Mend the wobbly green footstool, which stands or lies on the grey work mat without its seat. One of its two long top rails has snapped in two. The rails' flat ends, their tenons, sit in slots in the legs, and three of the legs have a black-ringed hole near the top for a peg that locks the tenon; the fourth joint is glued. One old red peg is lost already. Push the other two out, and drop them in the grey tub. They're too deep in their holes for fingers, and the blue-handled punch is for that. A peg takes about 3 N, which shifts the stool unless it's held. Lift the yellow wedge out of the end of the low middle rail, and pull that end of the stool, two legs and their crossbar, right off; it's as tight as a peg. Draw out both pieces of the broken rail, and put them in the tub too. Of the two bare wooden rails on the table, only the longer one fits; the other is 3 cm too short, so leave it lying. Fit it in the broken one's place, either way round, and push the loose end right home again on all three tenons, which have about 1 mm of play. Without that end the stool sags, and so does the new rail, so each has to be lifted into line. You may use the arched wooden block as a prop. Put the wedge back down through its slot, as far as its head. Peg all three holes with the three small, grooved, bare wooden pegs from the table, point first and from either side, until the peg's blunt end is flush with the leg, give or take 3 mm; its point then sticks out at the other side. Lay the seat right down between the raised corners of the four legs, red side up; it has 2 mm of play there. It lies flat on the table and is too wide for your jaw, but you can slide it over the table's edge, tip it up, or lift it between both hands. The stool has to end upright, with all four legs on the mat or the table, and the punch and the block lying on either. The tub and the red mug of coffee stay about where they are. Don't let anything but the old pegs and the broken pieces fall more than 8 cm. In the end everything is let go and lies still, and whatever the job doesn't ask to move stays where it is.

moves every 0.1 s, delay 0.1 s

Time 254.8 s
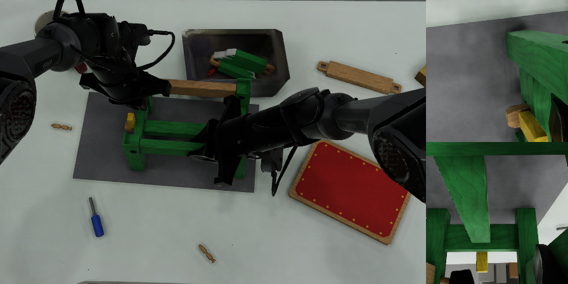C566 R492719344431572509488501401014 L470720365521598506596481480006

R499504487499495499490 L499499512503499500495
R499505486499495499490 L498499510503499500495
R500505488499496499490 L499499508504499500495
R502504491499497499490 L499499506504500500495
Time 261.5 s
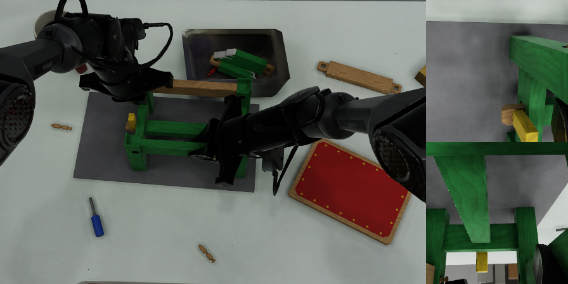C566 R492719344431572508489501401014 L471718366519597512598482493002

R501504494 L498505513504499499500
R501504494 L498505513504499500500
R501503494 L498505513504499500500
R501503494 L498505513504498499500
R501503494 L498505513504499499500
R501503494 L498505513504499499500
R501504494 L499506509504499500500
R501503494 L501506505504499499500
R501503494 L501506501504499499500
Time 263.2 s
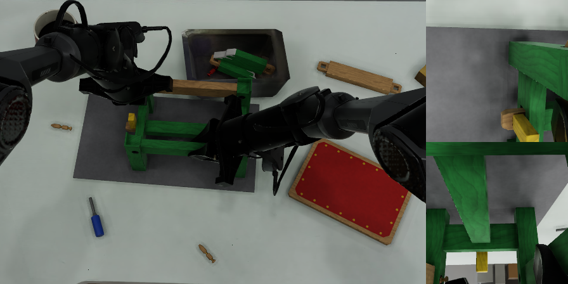C566 R492719344431572508489501401014 L471718366519596519598482493002

R501504494 L500507497497500500500
R501503494 L500506499
R501503494 L500506500
R501504494 L500506501
R501503494 L500506503
R499503492 L500505506500500500500
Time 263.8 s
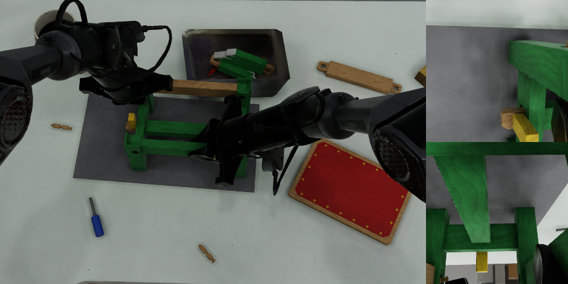C566 R492719344431572508489501401014 L471718366519597518598482493002

R498504490499497499490 L501504508
R498504488499497499490 L501503509502499499500
R498504488499497500490 L501502512503499499500
R498504487499496500490 L501501515504499499500
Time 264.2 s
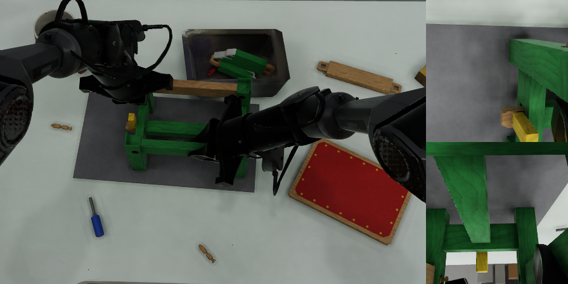C566 R492719344431572508489501401014 L471718366519597516598482493002

R498504486498496500490 L501500518505499499500
R497504485498495500490 L501499520506499499500
R496504483498495500490 L501498523508499498500
R496504482498494500490 L501497525509498498500
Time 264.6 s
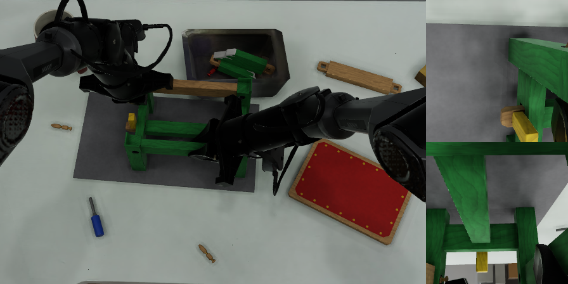C566 R492719344431572508489501401014 L471718366519597515598482493002

R496504481498494500490 L501496528510498498500
R496504481498494500490 L501496528510498498500
R496504481498494500490 L501496527510498498500
R497504485498495500490 L502498523508499499500
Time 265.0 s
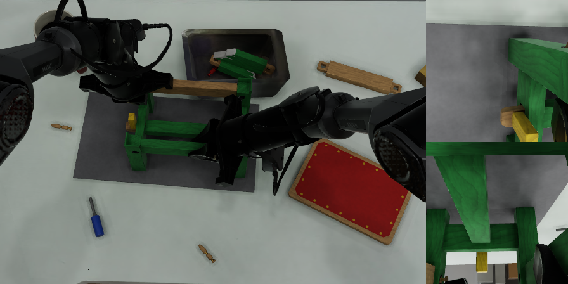C566 R492719344431572508489501401014 L471718366519597515598482493002

R499504488498496500490 L503500519507499499500
R499504488498496500490 L503500519507499499500
R499504489498497500490 L503501516506499499500
R500504491499498500490 L502502513504500499500
R500503492 L502503512504500499500
R501504493499498499490 L502504509503500500500
R501504494499499499490 L502506507502500500500
R501504495 L502506505501500500500
R501504495 L502506505
R500503494 L502506505
R501503494 L502506506
R501504494 L502506506
R501504494 L502506505
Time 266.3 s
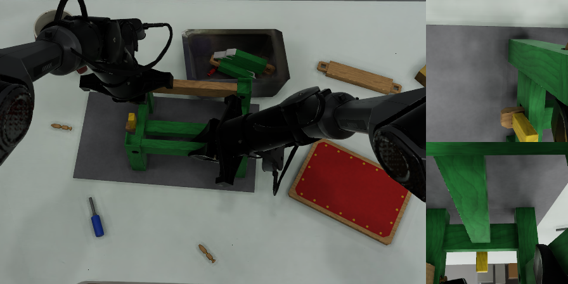C566 R492719344431572508489501401014 L471718367519597515598482493002

R501504494 L502506506
R500503494 L502506505
R501504494 L502506505
R501504494 L502506506
R500503494 L502506505
R500504494 L502506505
R501504494 L502506506
R501503494 L502506506
R500503494 L502506502
R500504494 L502506499
R501504494 L501506498
R501503494 L501505496
R500503494 L501505493
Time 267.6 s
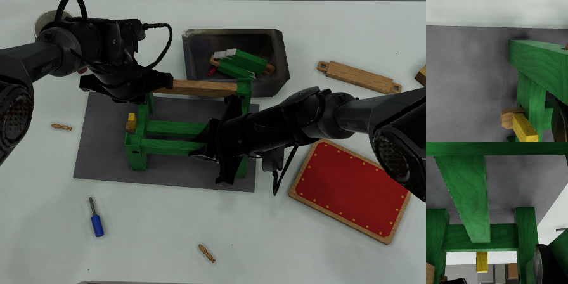C566 R492719344431572508489501401014 L471718367519597516598482493002

R500503494 L501505492
R500503494 L501507492
R501504494 L501508493
R501504494 L501508493
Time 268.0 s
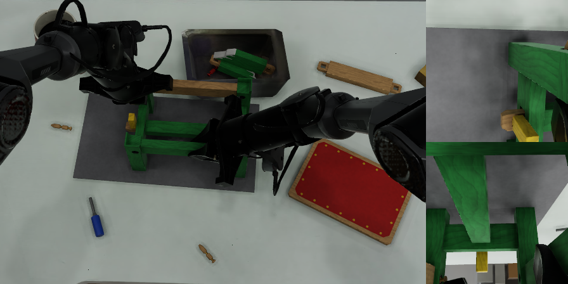C566 R492719344431572508489501401014 L471718367520596519598482493002

R500503494 L501507493
R500503494 L501507493
R501503494 L501507493497500500500
R501504494 L501507493497500500500
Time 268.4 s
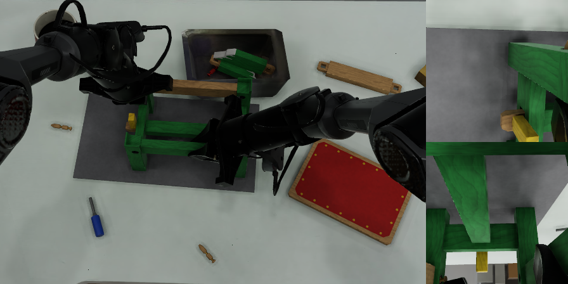C566 R492719344431572508489501401014 L471718367520596519598481493002

R501504494 L501507493497500500500
R500504494 L501507493497500501500
R501503495 L501507493
R501503494 L501507493
R500503494 L501507493
R501504494 L501507493
R501504494 L501507493497501501500
R500503495 L501507493
R500503494 L501507493497501501511
R501503494 L501507493497501501511
R500504494 L501506494498501501506
R500503495 L499498502
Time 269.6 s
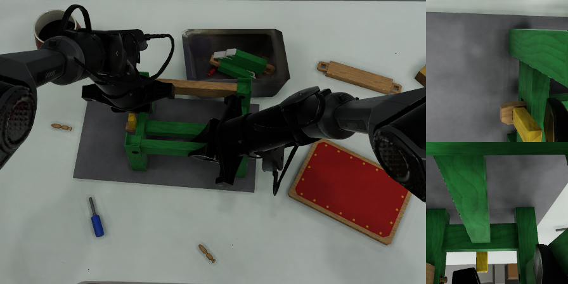C566 R492719344431572508489501401014 L471722362519597513598482493013

R501503495 L499489513505499499500
R501504495 L499488515505499498500
R500503495 L499488515505499498500
R500503495 L499490513504499499500
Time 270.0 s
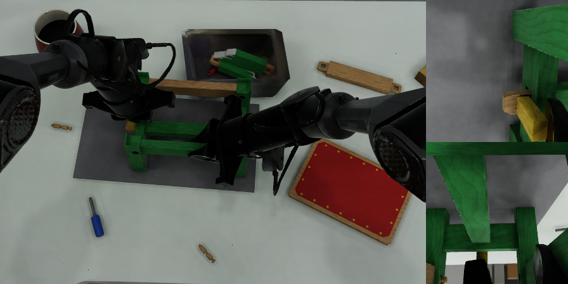C566 R492719344431572508489501401014 L471722361518598512598483493013

R501503495 L500494506503499499500
R501503495 L500498499
R501504495 L500500497
R501504495 L499502495
